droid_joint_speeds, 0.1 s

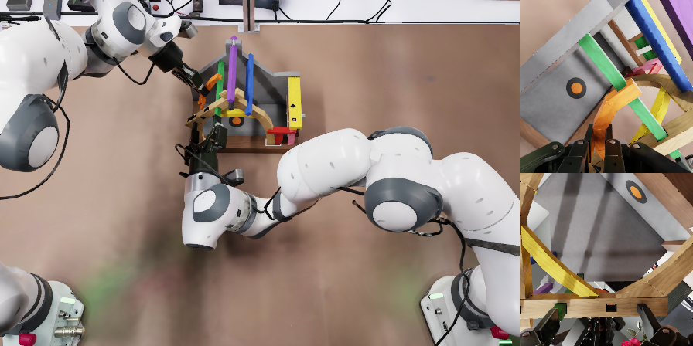R joints 55 55 24 -86 -116 91 -91, 450 125 179, 100 0 -4, -3 70 -72, 88. L joints -40 27 18 -100 -54 115 51, 548 137 193, -22 -60 -77, -62 -52 58, 14. Camera -188 0 1147, 45 -2 -89, -1 -100 1

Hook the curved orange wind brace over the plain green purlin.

[0.00, 0.00, 0.00, 0.00, 0.00, 0.00, 0.00, 0.00, 0.00, 0.02, -0.01, 0.01, -0.01, 0.02, 0.00, 0.99]
